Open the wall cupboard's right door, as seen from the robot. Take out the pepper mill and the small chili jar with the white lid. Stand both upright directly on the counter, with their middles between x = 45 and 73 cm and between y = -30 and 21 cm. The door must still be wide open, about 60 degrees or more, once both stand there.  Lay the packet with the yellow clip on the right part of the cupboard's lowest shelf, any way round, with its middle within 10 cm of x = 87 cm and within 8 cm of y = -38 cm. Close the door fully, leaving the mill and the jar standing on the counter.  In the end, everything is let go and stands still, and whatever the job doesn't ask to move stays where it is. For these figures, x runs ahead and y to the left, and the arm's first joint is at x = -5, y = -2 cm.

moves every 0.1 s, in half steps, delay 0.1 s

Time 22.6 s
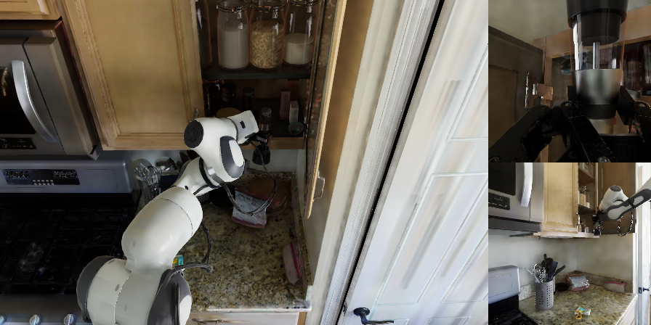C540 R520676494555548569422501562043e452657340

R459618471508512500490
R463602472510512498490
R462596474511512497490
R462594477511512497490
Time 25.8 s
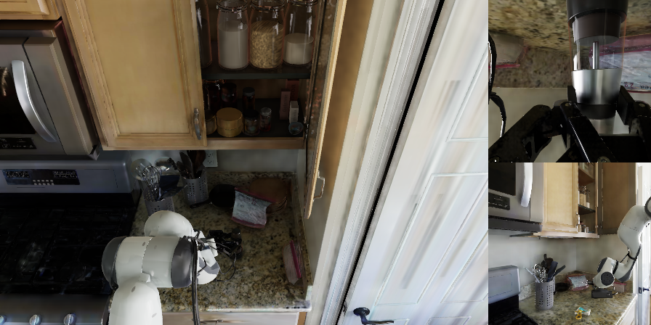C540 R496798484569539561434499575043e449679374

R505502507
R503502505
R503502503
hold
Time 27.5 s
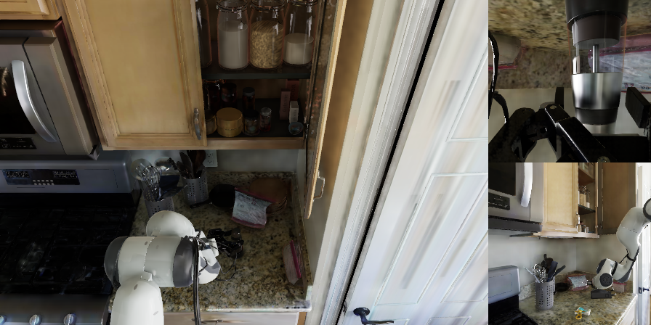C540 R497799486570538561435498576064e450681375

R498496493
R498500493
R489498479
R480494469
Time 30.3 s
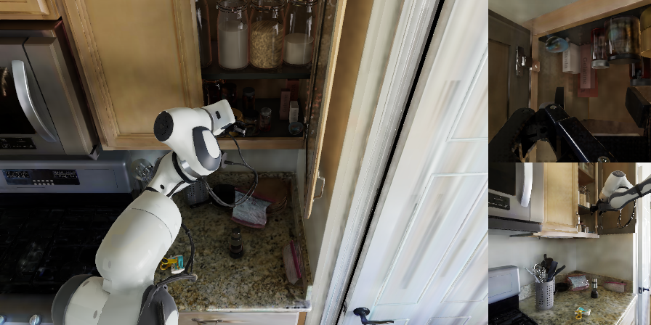C540 R505660489554545572420499560064e448654331

R550526642
R539528621499496501500
R526522591
R514516569
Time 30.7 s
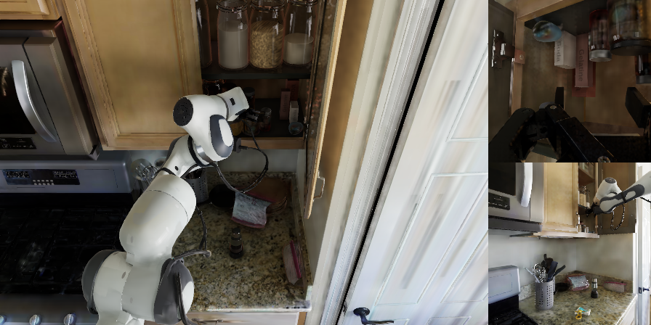C540 R513661504553544572419500559064e452660347

R504514549
R498514538
R495516530
R492518527500498506500
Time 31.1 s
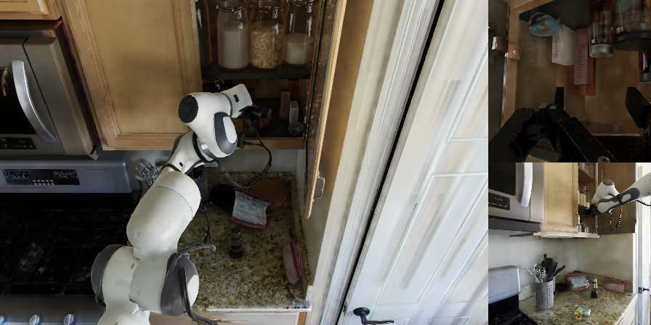C540 R515661509553543573419501559064e453663352

R493520526499498507500
R493522526499498507500
R493520523
R495514517
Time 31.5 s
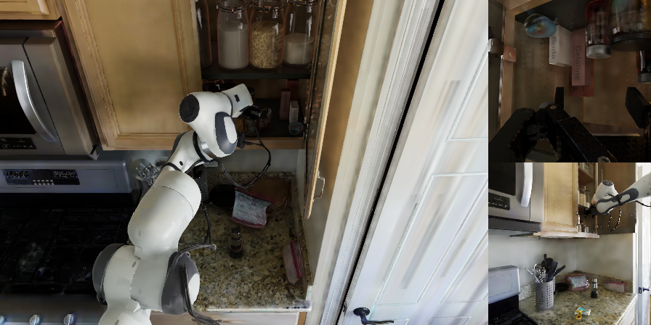C540 R515661510552544573419499558064e454663353

R496506510
hold
R498498496
R498498493
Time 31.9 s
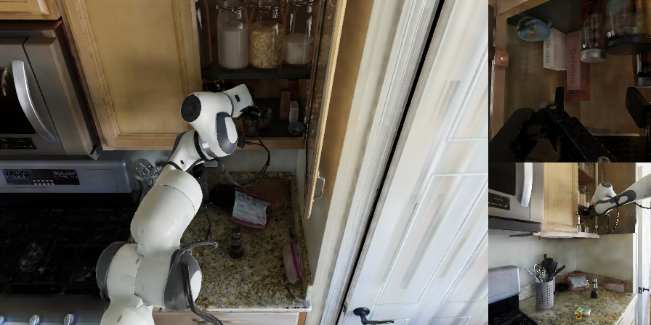C540 R515663513551544574418498558064e454665356

R498502493
R498502493
R498502493
R497502495
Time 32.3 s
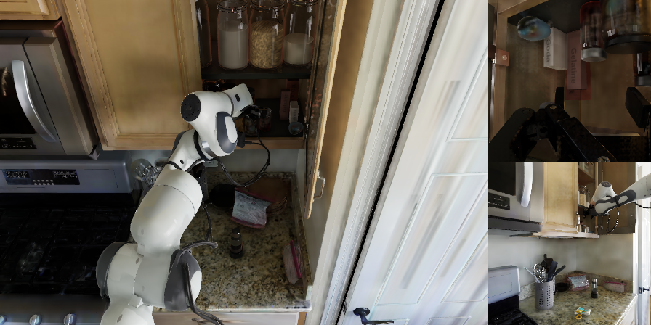C540 R515663513551544574418498558064e454665356

R497500495
R498500496
R500500494
R501500496
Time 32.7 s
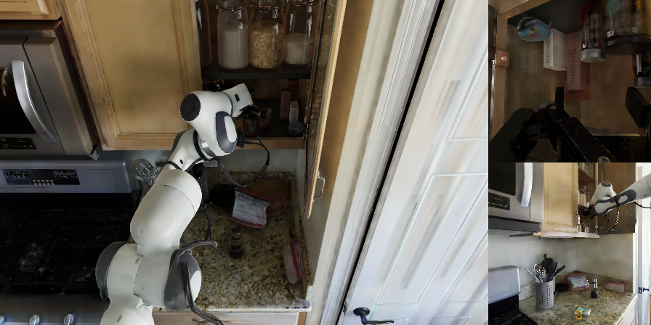C540 R515663513551545573418499558064e454665356

hold
hold
R506506511499500499486
R513508525499500499486
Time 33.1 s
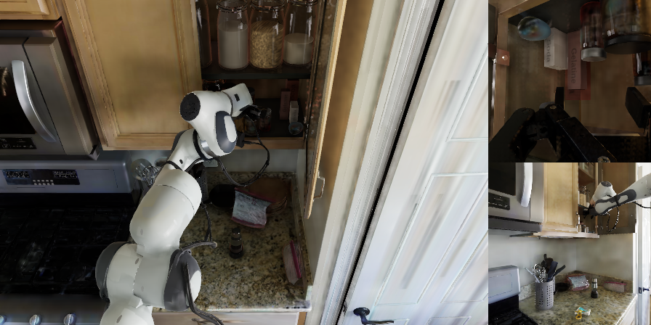C540 R515663513551545573419499558063e454665356

R521514546500500500488
R529518566
R539522583
R545524591
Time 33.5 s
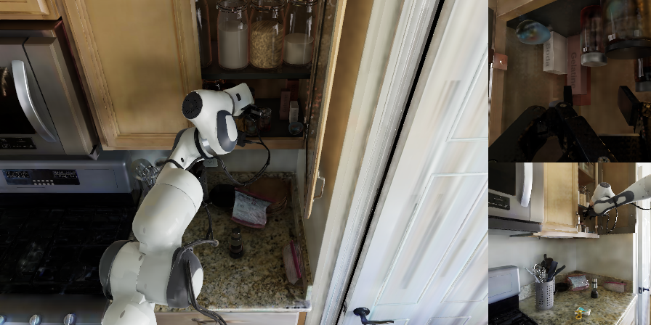C540 R516665516551547572419499558050e455668359

R543526590
R543528584505500497500
R536526567505500497500
R530526551507500498500
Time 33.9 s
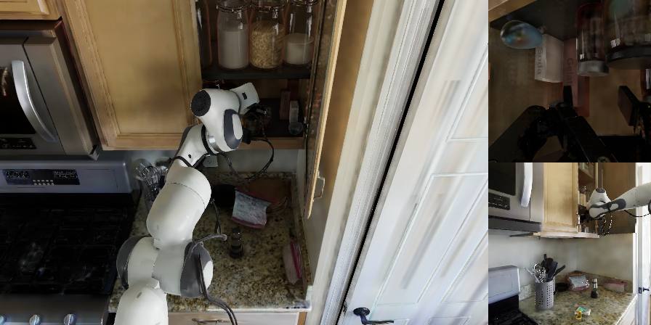C540 R520670525551547572419500558050e459677370

R526520537506500500500
R521516527
R518510524
R515510522
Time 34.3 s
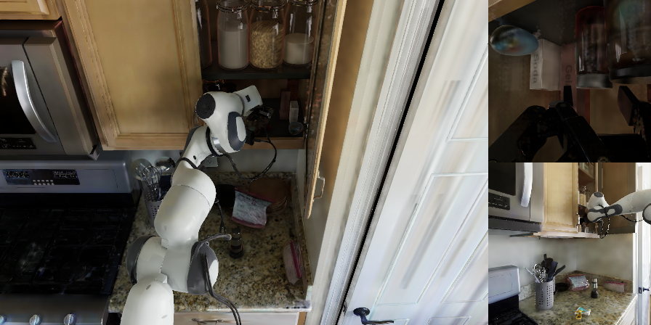C540 R522674529552547572419500558050e461683375

R514508518
R511504515
R511502512
R509500511
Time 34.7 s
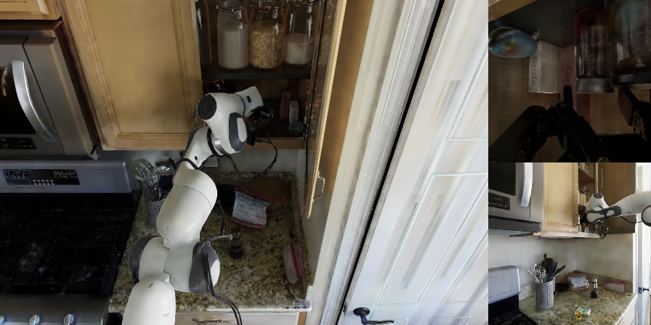C540 R523676530552546572419500558050e462685376

R510500509
R510502509
R510502509
R506502508
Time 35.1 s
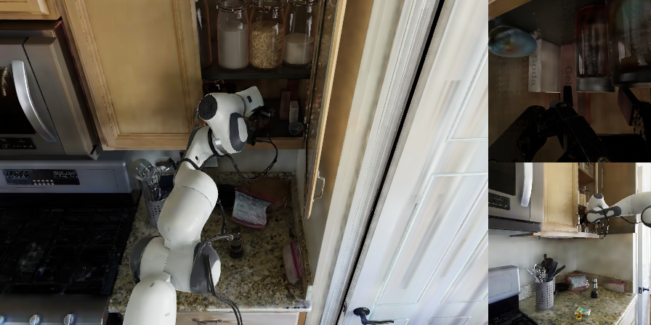C540 R524675531551546572419499558050e462686376

R503500505
R499498504
R497498500
hold
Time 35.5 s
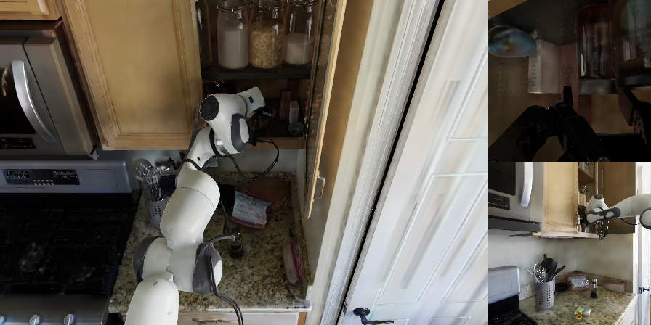C540 R525676532551545573419499558050e463688378

hold
hold
R499500499500500500460
R499500499500500500460
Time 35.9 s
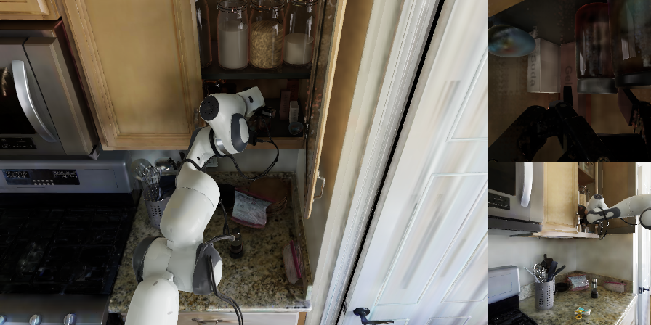C540 R525676532551545573419499558048e463688378

R499500499500500500460
R499500499500500500462
R499500499500500500462
R499500499500500500462
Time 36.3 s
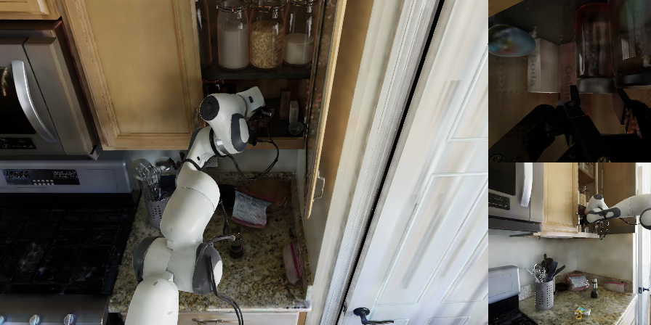C540 R525676532551545573419499558038e463688378

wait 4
R505488497
R514476496
R519476479
R524480465
R520492448
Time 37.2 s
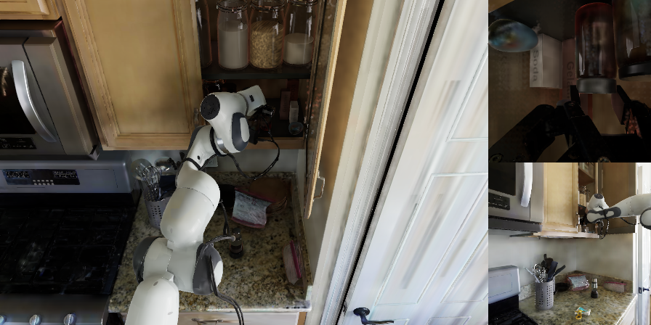C540 R525674531551545573418499558038e463688378

R512500436
R504502415
R499500397
R479500374493504502490
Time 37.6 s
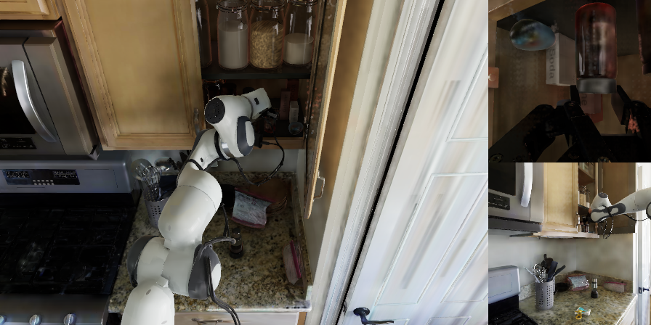C540 R529673524551544574418498557038e462678369

R461502358492508503490
R434502339492510506490
R417500326491512508490
R400550354495512506490
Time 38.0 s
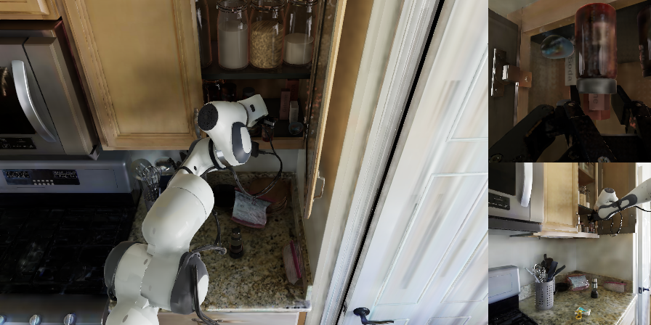C540 R524671508552547571419499559038e457664353

R393600386497514503490
R395644422499514501490
R401662452501512501490
R408656468506510500490
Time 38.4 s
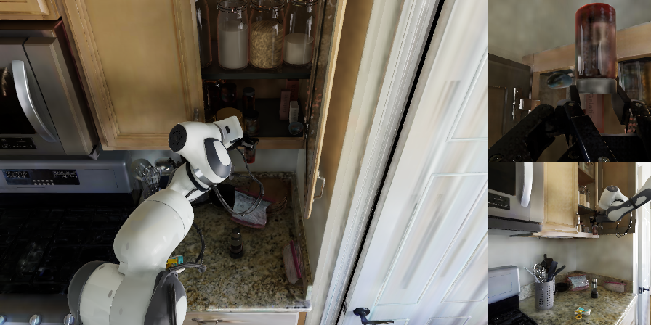C540 R508685493555550566423501564038e449656337

R412644475507510498490
R414634479510510498490
R414626479511512497490
R420624482511514497490
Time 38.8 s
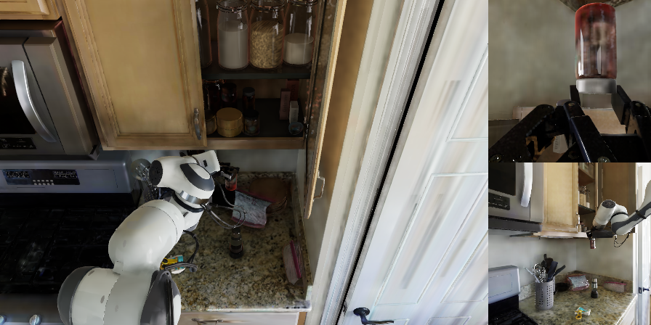C540 R492712489557551565425501566038e447655335

R424622486510514495490
R435628498511512494490
R444632509511512494490
R454640521511510494490
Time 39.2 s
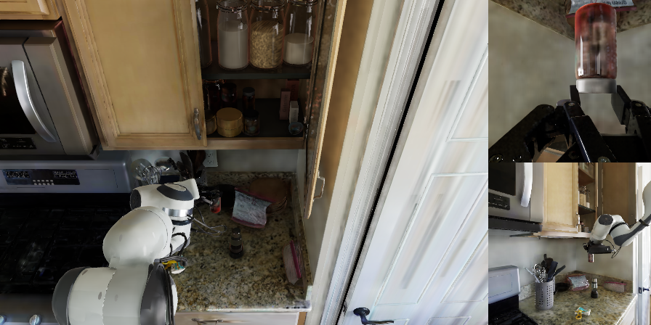C540 R478735484560550562427501569038e445656338

R461644529512510495490
R472648540512508495490
R479652548511506497490
R486650555511504497490e481574620
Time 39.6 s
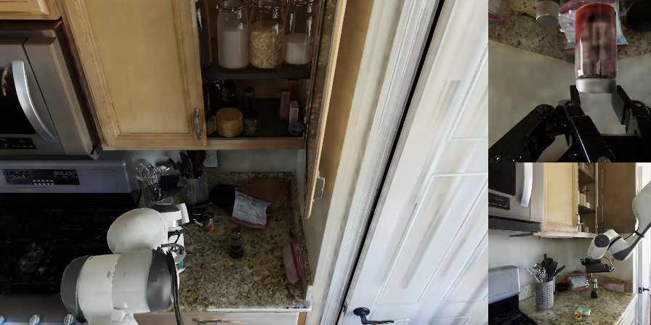C540 R470761482562550560430502571038e443661350

R489646563512502495490e478584623
R491630567514502494490
R491616570515502495490
R495592568514500496490
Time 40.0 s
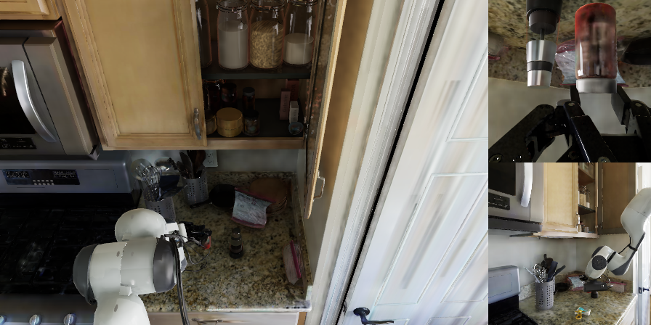C540 R467786483563550559431502572038e441670364

R499570564514500496490
R506548559515500495490
R509534553515500495490
R510520549515500495490
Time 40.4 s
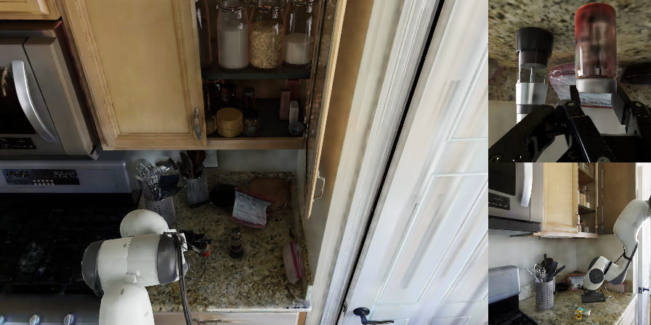C540 R465801485563551559431502572038e440678372

R507510546512500495490
R507498546512498495490
R507492544512498495490
R507492541512498495490
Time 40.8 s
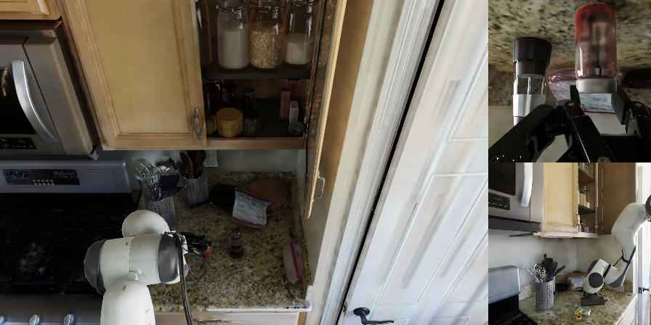C540 R466804486564550559431502572038e440680375

R507492541514500496490
R507492541514500496490
R507492541511500497490
R506494535511498497490
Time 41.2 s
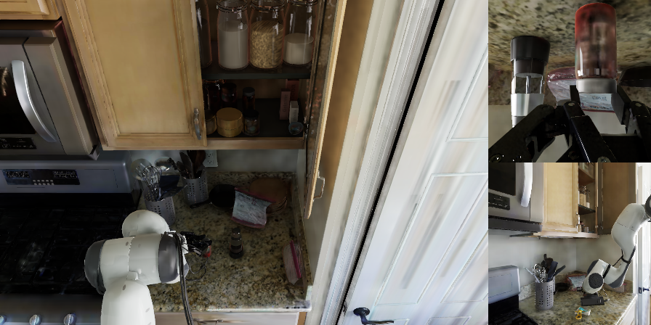C540 R466804486564549560431501572038e439681375

R504494525507500498490
R501496514
R500496506
R499496499
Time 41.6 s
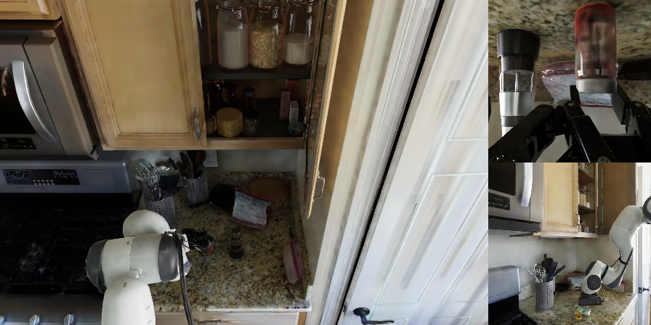C540 R467803491564546562431499572038e439683377

R501496496
R501498493
R501498493
R501498493500500500522
R501498493500500500522
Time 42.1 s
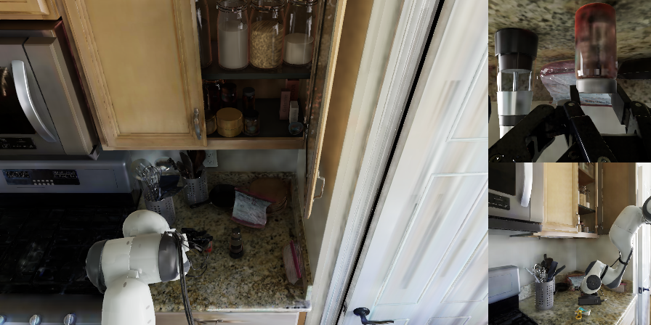C540 R466803491564545562431499572038e439683377

R501498493500500500522
R500498494500500500516
R500498494500500500507
R500498494
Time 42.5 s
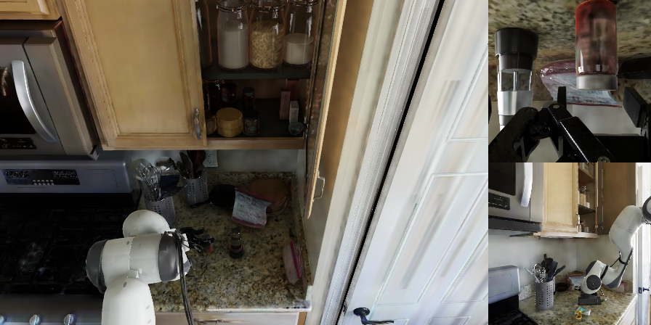C540 R467803491564545562431499572060e439683377

R500498494
R500498494
R498498496
hold
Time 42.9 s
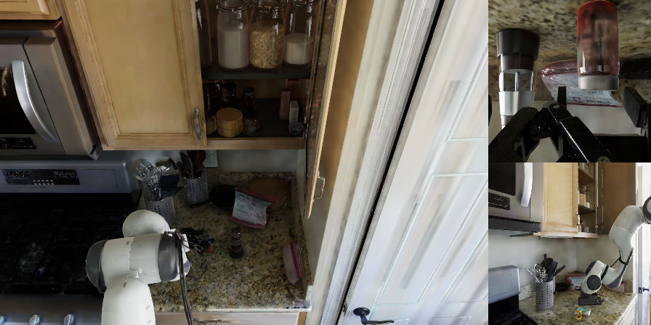C540 R467803491564545562431499572060e439683377

hold
hold
R494494492
R488488481
R471466463499502501500
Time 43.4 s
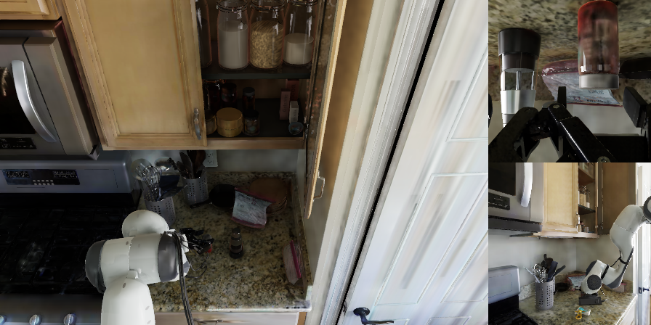C540 R466803490564545562431499572060e439682376

R456448450
R426452445496518507500
R401464443492532512500
R378480444488544516500
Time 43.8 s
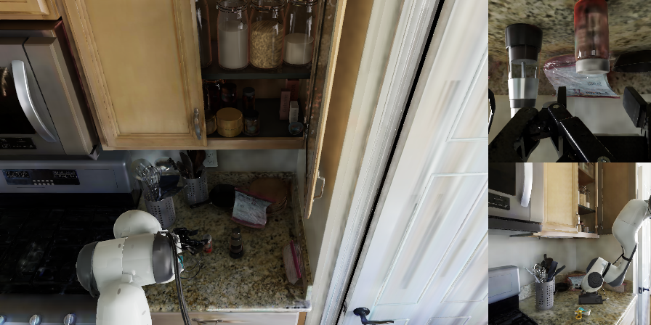C540 R459797485566546560434497575060e436677372

R365494449484550518500
R366500458483554522500
R368504468481554524500
R381512477481550524500
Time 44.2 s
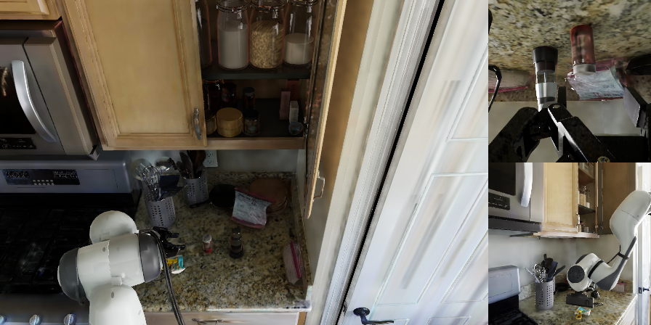C540 R442793476573552544452494588060e430675369

R391522483481546524500
R407532490481540521500
R417534493483536519500
R433534497485528516500
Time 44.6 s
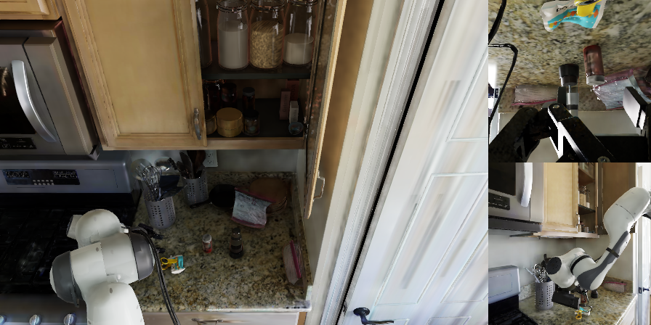C540 R424790469576561522477494597060e424679371

R445534499487522515500
R459532501488516513500
R466530502489512512500
R473526503491510510500
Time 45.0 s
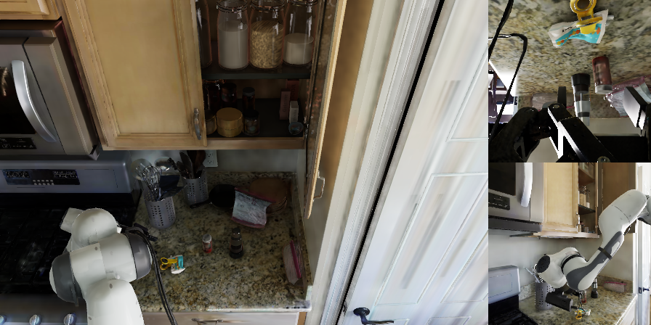C540 R419792468576564514486496599060e421683373

R478524504491508510500
R480524504491506510500
R480522504491504510500
R482522502492504509500
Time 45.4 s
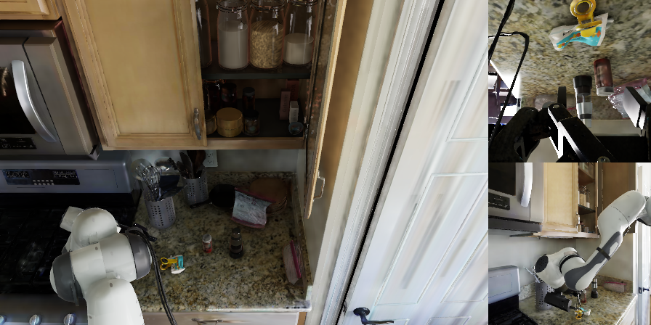C540 R418792468576564512488496599060e421684374

R482522502492504509500
R485518505492504509500
R491512508493502505500
R496506507
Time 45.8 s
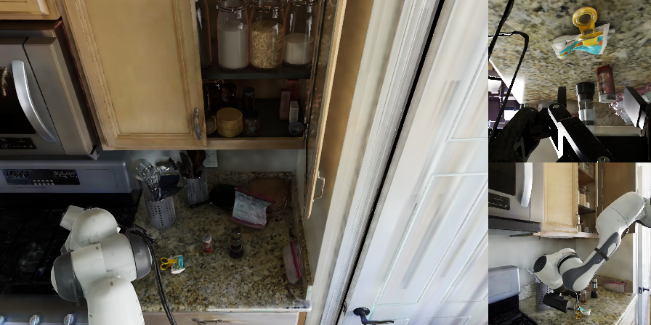C540 R416794467574566510489498599060e421685375

R500502506
hold
hold
R503496497
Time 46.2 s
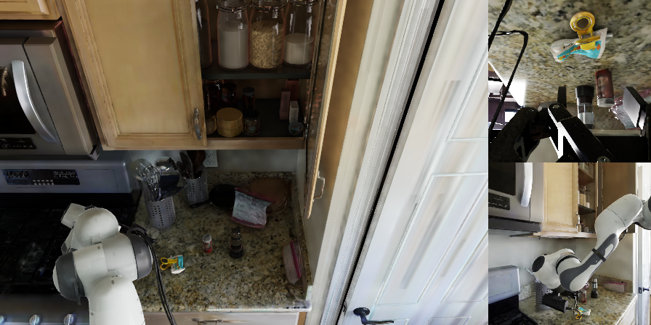C540 R415795469573567508490500599060e420687377

R501498496
R501498496
R507510498
R513522501501502496500
R524548503501504493500
R533570508502504489500
R539586513505506486500
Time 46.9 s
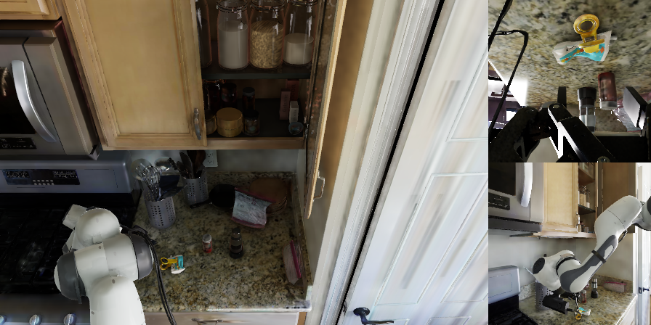C540 R417798468574567506491502600060e421689378

R539592522508506485500
R532580524511504485500
R525566525511500488500
R517546526511498491500
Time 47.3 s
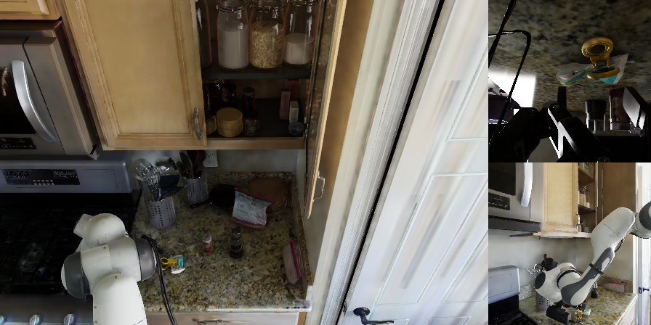C540 R423812467577564501495504600060e420697382

R511532526512496492500
R507520525512496495500
R506516524512496495500
R503510524512496495500
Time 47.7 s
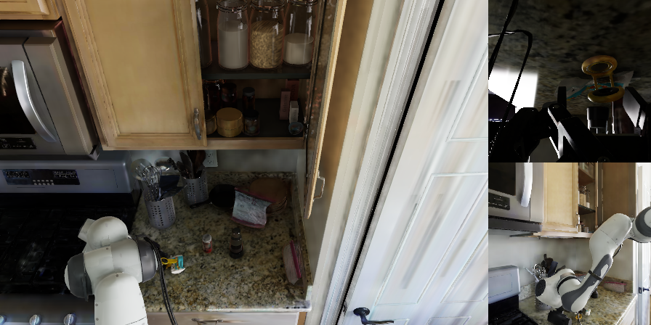C540 R425817467578562500496504600060e420701384

R503508524511494497500
R500506524511494497500
R501504523511494497500
R500504524511494497500
R501504523511494497500
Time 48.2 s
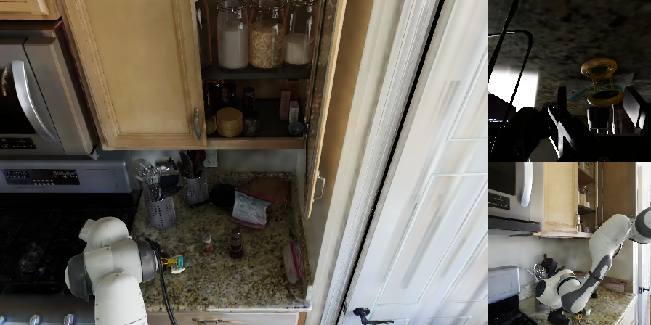C540 R425817467578562501496504600060e420702385

R500504518508496497500
R499504510505498497500
R499502504
hold
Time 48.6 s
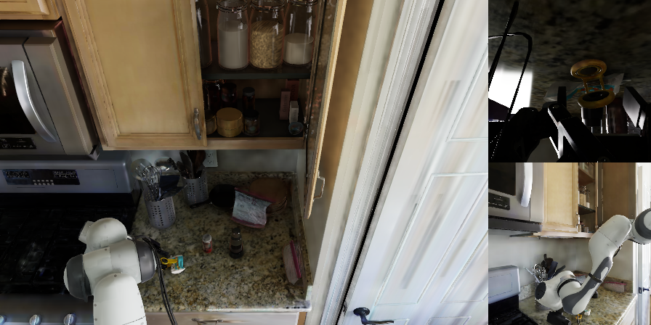C540 R425818470579561504494500600060e419702384

hold
hold
hold
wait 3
R501500499500500500460
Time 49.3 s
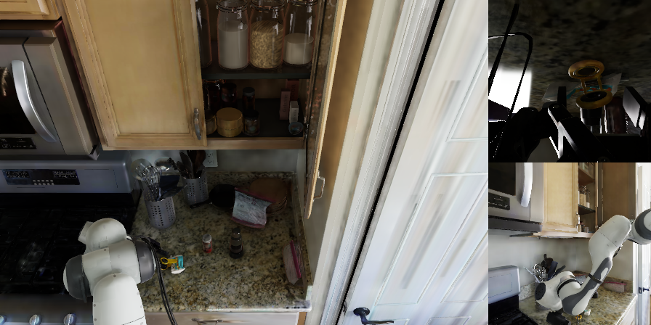C540 R425818470579561505494499600060e418703384

R501500499500500500460
R501500499500500500460
R501500499500500500460
R501500499500500500462
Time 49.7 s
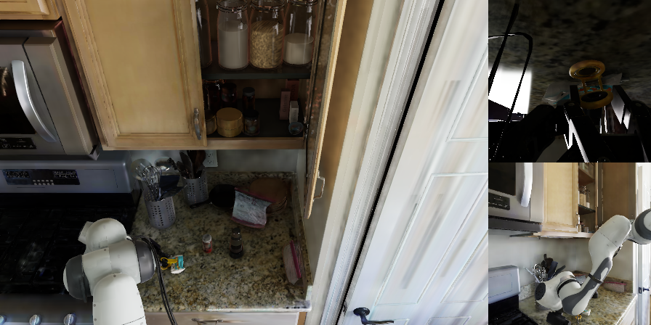C540 R425818470579561505494499600035e418703384

R501500499500500500467
R501500499500500500468
R501500499500500500469
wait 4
R500488497
R501474496
R502438491500498500490
R501404487
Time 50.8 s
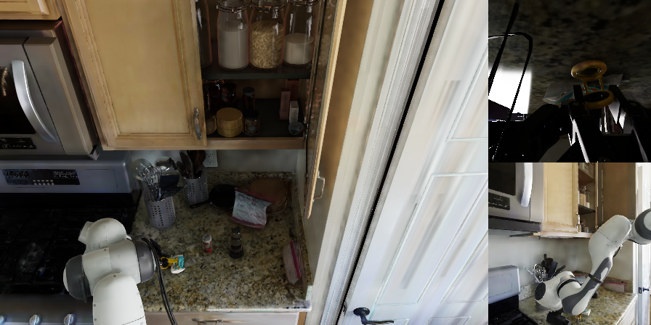C540 R425817470579561505494499600031e419701384

R535372485500488500490
R568354483497480500490
R611356487496468499490
R640364491494460500490
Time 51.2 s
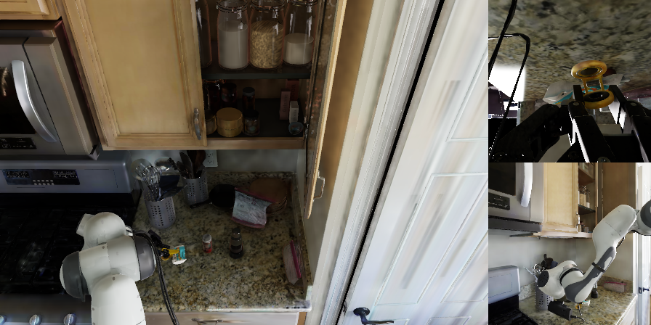C540 R428805472580560509491497600031e421694381

R650370492494454500490
R648370490494452500490
R640366491494450497490
R633362493494450497490
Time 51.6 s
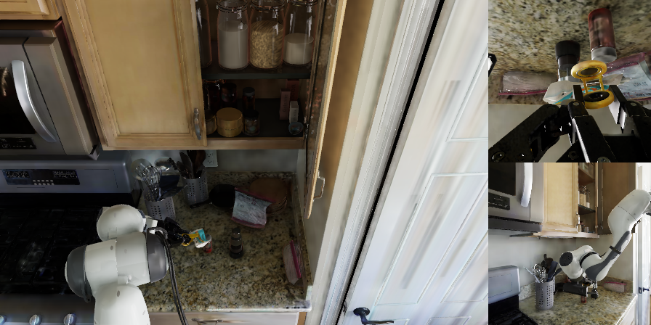C540 R452785477576560527469496595031e434674368

R630362496496450496490
R629362500497450497490
R625360502498450496490
R621358506498452496490
